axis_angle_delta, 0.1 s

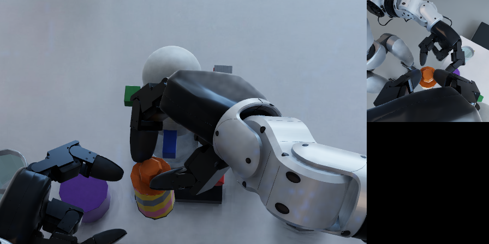R 278 30 243, -32 53 -79, 85 53 1, 19, tips -13 63 126, -14 91 123, -50 35 57. L 274 72 164, 11 -98 -13, 99 11 -1, 52, tips 9 49 127, 11 112 135, 44 38 56. Camera 4 -1 863, 46 1 -89, 2 -100 0

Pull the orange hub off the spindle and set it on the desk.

right position: 0.0 0.0 0.0; rotation: -0.42 -0.33 -0.85 0.1; gripper: 0.0; index: 0.0 0.0 0.0
left position: 0.0 0.0 0.0; rotation: -0.43 0.90 0.01 0.1; gripper: 4.9; thumb: 0.0 0.0 0.0; index: 0.0 0.0 0.0
